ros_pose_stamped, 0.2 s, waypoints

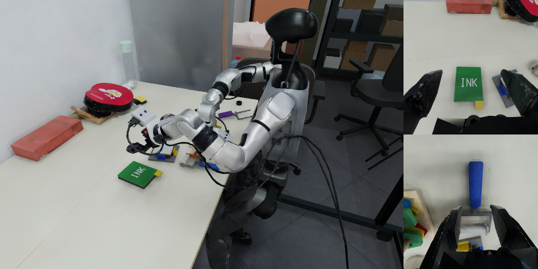R 216 130 47, 0 7 -100, -4 100 7, 40. L 387 266 161, 82 -14 -55, -14 -99 4, 82. Camera -16 792 627, 28 -77 -57, -94 -35 0
right_pose: {position: {x: 0.2162, y: 0.1303, z: 0.0473}, orientation: {x: 0.020, y: -0.999, z: -0.033, w: 0.000}}
right_gripper: {position: 0.0401}
left_pose: {position: {x: 0.3868, y: 0.2655, z: 0.1611}, orientation: {x: 0.878, y: -0.050, z: 0.472, w: 0.052}}
left_gripper: {position: 0.0823}

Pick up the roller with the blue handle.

right_pose: {position: {x: 0.2173, y: 0.1309, z: 0.0406}, orientation: {x: 0.021, y: -0.999, z: -0.033, w: -0.001}}
left_pose: {position: {x: 0.3868, y: 0.2656, z: 0.1612}, orientation: {x: 0.878, y: -0.050, z: 0.473, w: 0.051}}
left_gripper: {position: 0.0825}
